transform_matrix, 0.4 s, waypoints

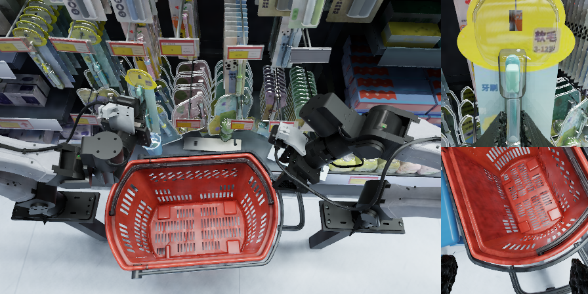R 59 -166 568, -9 57 -82, 91 -29 -30, 82. L 198 166 617, 98 -20 -9, -20 -98 -2, 13. Camera -206 -25 1222, 45 0 -90, 3 -100 2
right matrix: 0.413 0.906 -0.090 0.059 0.770 -0.295 0.566 -0.166 0.486 -0.303 -0.820 0.568; gripper: 0.082
left matrix: 0.084 -0.201 0.976 0.198 -0.033 -0.979 -0.199 0.166 0.996 -0.015 -0.089 0.617; gripper: 0.013

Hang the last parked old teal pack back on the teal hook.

right matrix: 0.414 0.906 -0.090 0.060 0.770 -0.295 0.565 -0.166 0.486 -0.303 -0.820 0.568
left matrix: 0.088 -0.161 0.983 0.209 0.035 -0.986 -0.165 0.289 0.996 0.049 -0.081 0.619; gripper: 0.000
